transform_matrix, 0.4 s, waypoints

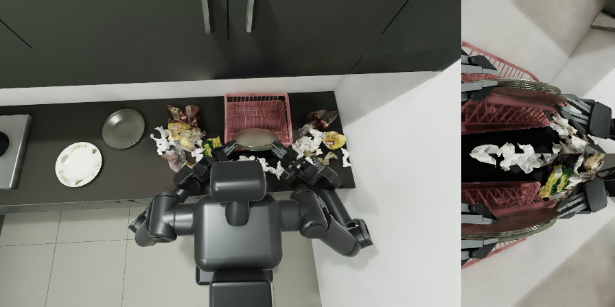R 349 -206 150, 71 69 -14, 47 -31 83, 22. L 365 -6 152, 67 -73 -13, -48 -29 -83, 12. Camera -28 18 1238, 30 -1 -95, -3 -100 0
right matrix: -0.524 0.466 0.713 0.349 0.657 -0.312 0.687 -0.206 0.542 0.828 -0.143 0.150; gripper: 0.022
left matrix: -0.568 -0.481 0.668 0.365 -0.613 -0.295 -0.733 -0.006 0.549 -0.826 -0.127 0.152; gripper: 0.012

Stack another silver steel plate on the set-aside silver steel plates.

right matrix: -0.523 0.475 0.708 0.348 0.654 -0.310 0.690 -0.188 0.547 0.824 -0.148 0.158
left matrix: -0.568 -0.491 0.660 0.366 -0.608 -0.290 -0.739 -0.005 0.554 -0.821 -0.134 0.152; gripper: 0.010
